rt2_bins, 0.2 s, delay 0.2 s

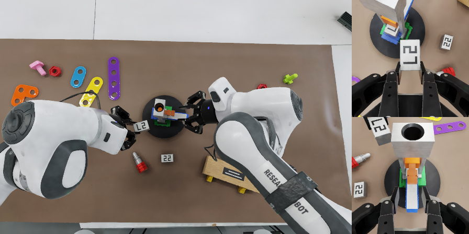R 567 -25 158, 7 65 -76, 99 -12 -1, 41. L 513 138 165, 6 -34 -94, -96 -29 5, 33. Camera 459 9 765, 16 -2 -99, 0 -100 2

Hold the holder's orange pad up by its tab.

0 128 128 128 128 128 128 138 138 123 117 124 126 111 254
